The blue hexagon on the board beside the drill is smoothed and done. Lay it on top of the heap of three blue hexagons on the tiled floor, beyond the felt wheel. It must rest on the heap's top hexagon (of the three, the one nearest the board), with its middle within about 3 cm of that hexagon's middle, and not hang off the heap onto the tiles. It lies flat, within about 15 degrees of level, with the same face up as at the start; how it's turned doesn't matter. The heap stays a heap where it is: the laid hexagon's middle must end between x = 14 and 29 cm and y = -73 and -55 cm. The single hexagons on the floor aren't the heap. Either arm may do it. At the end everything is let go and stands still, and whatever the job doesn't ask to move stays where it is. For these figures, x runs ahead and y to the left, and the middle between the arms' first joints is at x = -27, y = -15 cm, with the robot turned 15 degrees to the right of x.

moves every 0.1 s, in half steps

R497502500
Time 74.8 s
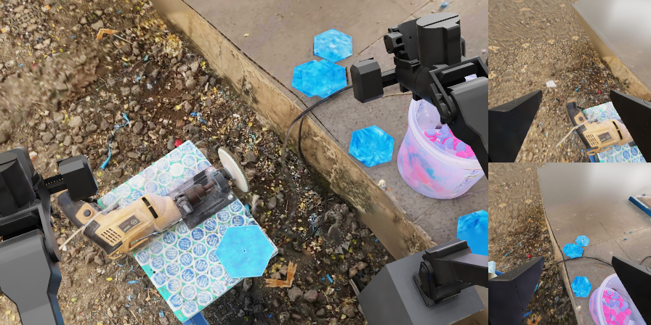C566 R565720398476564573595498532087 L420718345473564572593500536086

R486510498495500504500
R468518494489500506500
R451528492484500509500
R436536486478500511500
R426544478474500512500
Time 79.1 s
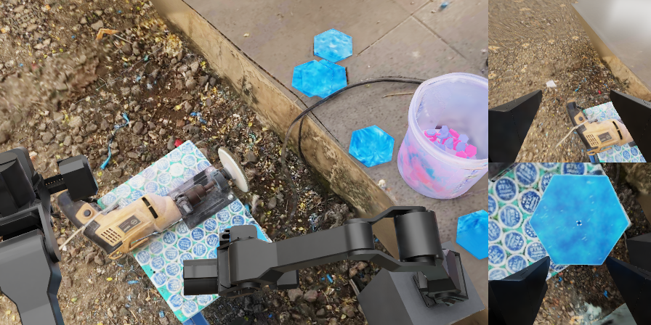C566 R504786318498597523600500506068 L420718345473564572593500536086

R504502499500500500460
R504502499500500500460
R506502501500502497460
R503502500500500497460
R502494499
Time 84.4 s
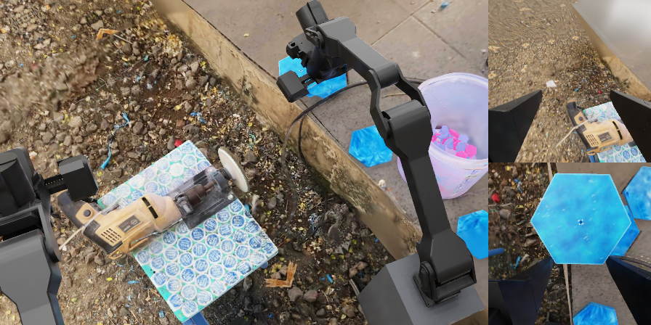C566 R545808435492599514584500554065 L420718345473564572593500536086

R552560549503492500490
R532534529
R510514510
hold
hold
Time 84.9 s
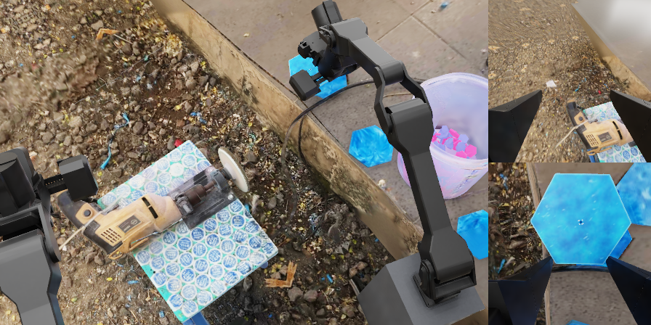C566 R550815440491599514583499556064 L420718345473564572593500536086

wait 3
R503506500
R508510501497498500490
R511514502
R506508501
R503508500
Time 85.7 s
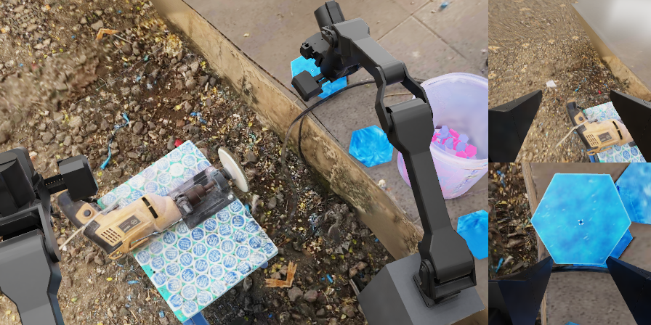C566 R552817440491599513583500556064 L420718345473564572593500536086

R503510500499500498490
R506512501
R504510499
R506508501499500498490
R503510500
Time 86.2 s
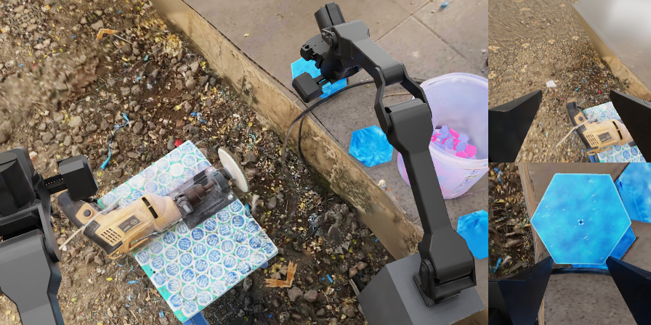C566 R552819440491599512582500557064 L420718345473564572593500536086

R503510500
R503510500499500498490
R503510500
R504508502
R503506500499500498490
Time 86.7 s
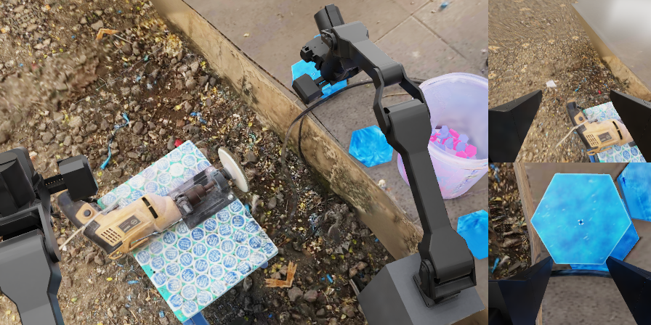C566 R553821440492599512582500557064 L420718345473564572593500536086

R500508500
R500510500
R501508502
R503504500
hold
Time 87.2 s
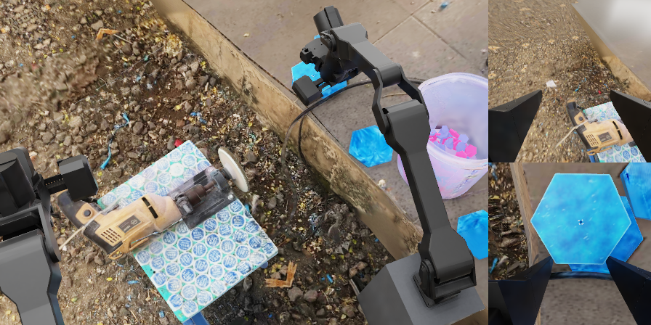C566 R553822440493599511582500557064 L420718345473564572593500536086

hold
hold
hold
R500500500500500500522
R500502500500500500523
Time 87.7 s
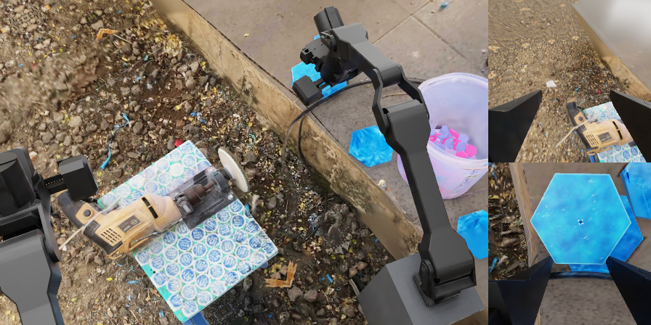C566 R553822440493599511582500557074 L420718345473564572593500536086

R498500501500500500521
hold
hold
hold
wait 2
R502490499
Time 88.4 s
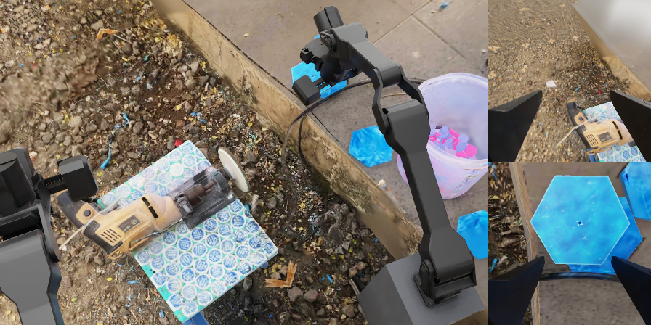C566 R553822440493599511582500557085 L420718345473564572593500536086

R503476500
R502470499
R502470499
R502472496
R502472493
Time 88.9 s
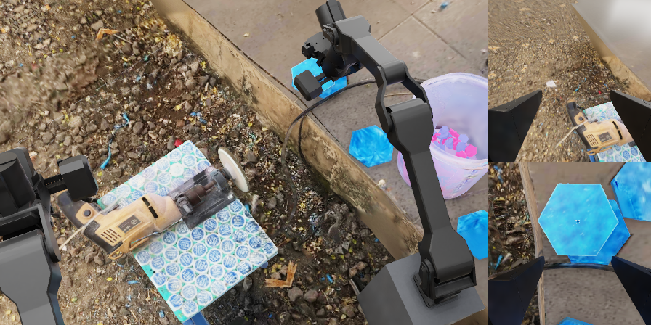C566 R553816440493599511582500557085 L420718345473564572593500536086

R506474491
R508474491
R507474490
R509474488
R504484492
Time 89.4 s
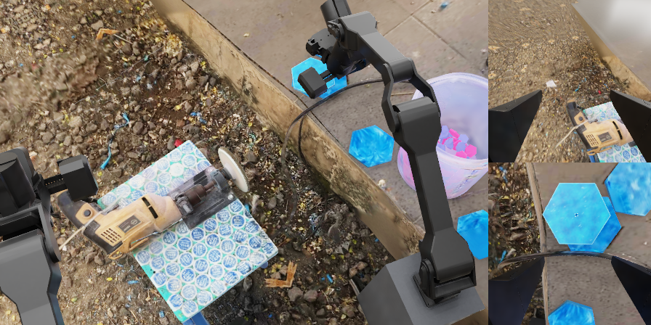C566 R555809437493599511582500557085 L420718345473564572593500536086

R500496497
hold
hold
hold
hold
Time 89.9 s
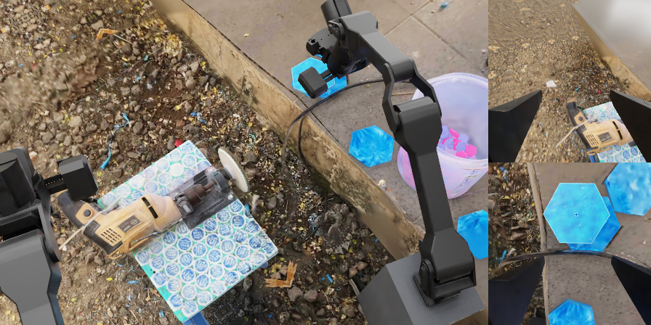C566 R555809437493599511582500557085 L420718345473564572593500536086

hold
hold
hold
hold
hold
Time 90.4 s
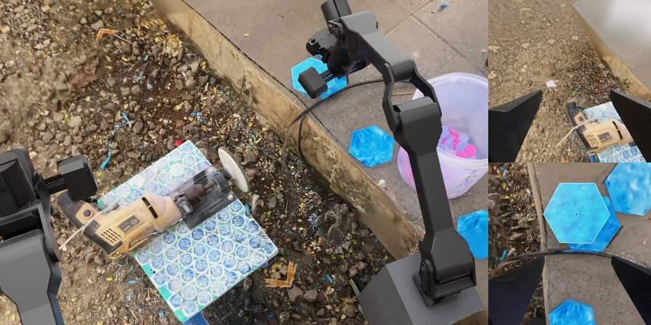C566 R555809437493599511582500557085 L420718345473564572593500536086

hold
hold
hold
